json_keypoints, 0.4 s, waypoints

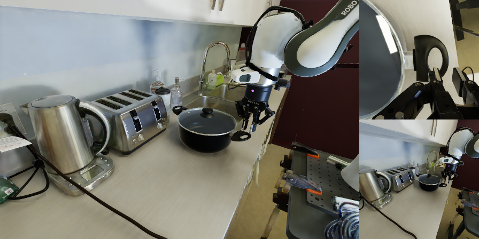R 364 48 147, 1 0 -100, -96 27 -1, 22. Camera 293 627 450, 46 -76 -46, -84 -53 3
{"arm": {"points": [362.1, 47.6, 266.8, 383.6, 42.1, 147.0, 343.6, 53.4, 146.6]}}

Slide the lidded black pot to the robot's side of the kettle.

{"arm": {"points": [355.3, 50.2, 256.7, 376.1, 45.4, 136.8, 335.5, 54.5, 136.6]}}
